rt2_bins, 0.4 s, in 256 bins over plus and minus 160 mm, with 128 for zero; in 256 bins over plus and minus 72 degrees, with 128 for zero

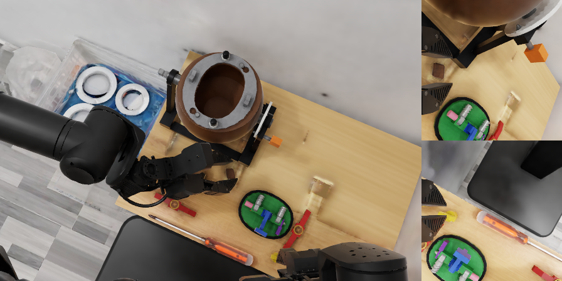R 202 -176 87, -3 6 -100, 86 50 0, 14. L 336 11 50, 43 -52 -74, -77 -64 0, 38. Camera 211 -4 884, 21 9 -97, 42 -91 0

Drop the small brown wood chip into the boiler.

0 128 128 128 128 128 128 221 129 127 124 128 128 127 163
